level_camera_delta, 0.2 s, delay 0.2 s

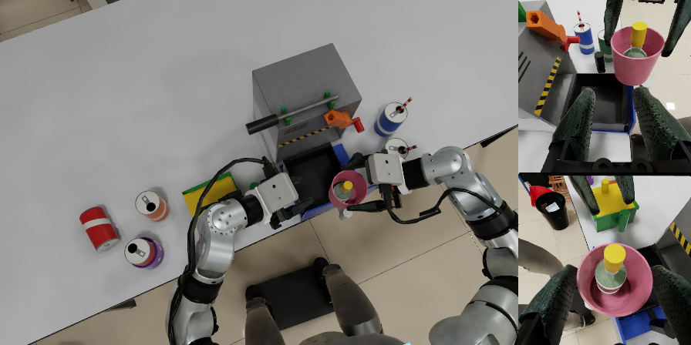R 169 686 181, -81 59 -6, -7 0 100, 66. L 75 680 171, 78 46 42, 44 9 -89, 33. Camera 869, 0 96 29, 100 0 0

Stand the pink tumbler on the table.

R498500500500501500459 L458530499519470487501
